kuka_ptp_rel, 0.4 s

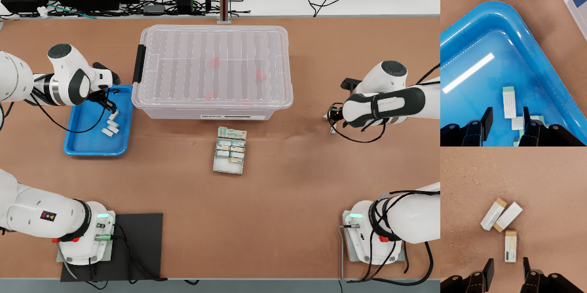R joints 22 -1 -11 -159 6 157 19, 375 -453 66, -2 2 -100, -22 -97 -2, 42. L joints -15 7 10 -147 -3 154 33, 448 496 66, -1 -2 -100, -57 -82 2, 42. Camera -82 21 1040, 35 1 -94, 0 -100 -1

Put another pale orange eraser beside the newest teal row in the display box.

R: PTP_REL {A1 0.26, A2 -0.10, A3 -0.33, A4 0.05, A5 -0.28, A6 -0.16, A7 0.68}
R: GRIP(41.9)
L: GRIP(41.7)
